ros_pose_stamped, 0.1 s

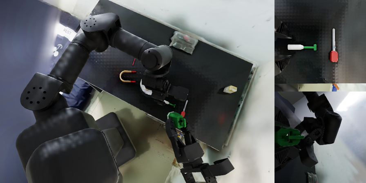R 353 -41 272, 18 97 -18, 86 -25 -45, 40. L 414 56 65, 21 -28 -94, -80 -60 0, 36. Camera 228 19 808, 11 19 -98, 87 -49 0
right_pose: {position: {x: 0.3533, y: -0.0408, z: 0.2718}, orientation: {x: -0.688, y: -0.338, z: -0.386, w: 0.513}}
right_gripper: {position: 0.0397}
left_pose: {position: {x: 0.4139, y: 0.0563, z: 0.0652}, orientation: {x: 0.882, y: -0.438, z: 0.158, w: 0.081}}
left_gripper: {position: 0.0357}

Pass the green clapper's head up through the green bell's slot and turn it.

right_pose: {position: {x: 0.3533, y: -0.0408, z: 0.2716}, orientation: {x: -0.688, y: -0.338, z: -0.386, w: 0.513}}
right_gripper: {position: 0.0000}
left_pose: {position: {x: 0.4143, y: 0.0558, z: 0.0476}, orientation: {x: 0.882, y: -0.438, z: 0.158, w: 0.079}}
left_gripper: {position: 0.0369}
